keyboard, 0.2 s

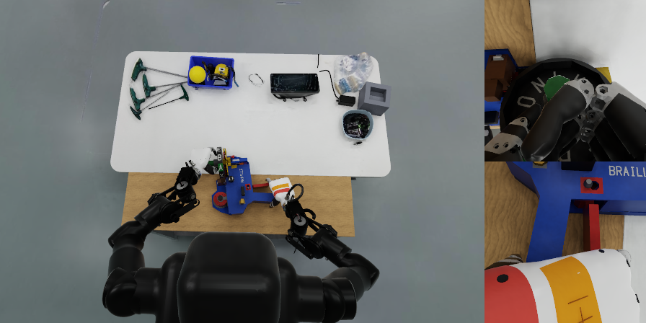R 115 1281 261, -51 86 1, -11 -8 99, 92, tips -41 99 188, -34 205 194, -46 125 145, -65 132 133, -87 137 128. L -98 1230 380, 64 76 12, -11 -6 99, 47, tips 35 98 196, 38 178 208, 41 119 149, 61 124 139, 84 127 136. Camera 1306, 0 96 29, 100 0 0

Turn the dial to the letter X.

R> z4 L> i7 j1 z7
